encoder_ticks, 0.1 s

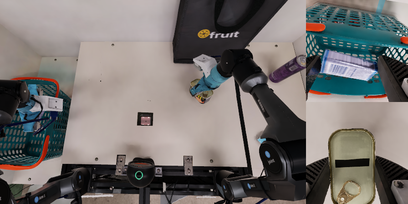R joints 8 105 -79 7 66 -24, 352 -199 223, 2 12 -99, 52 -85 -9, 53. L joints 16 87 -58 22 64 90, 240 448 242, -4 34 -94, -99 -12 0, 83. Camera 118 -10 844, 28 2 -96, 1 -100 -1
2143,3245,1155,2132,2799,1779,53,2225,3043,1389,2303,2772,3074,83

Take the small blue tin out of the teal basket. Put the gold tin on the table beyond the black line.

1996,3221,1188,2099,2802,1850,12,2047,3010,1378,2283,2805,3166,43
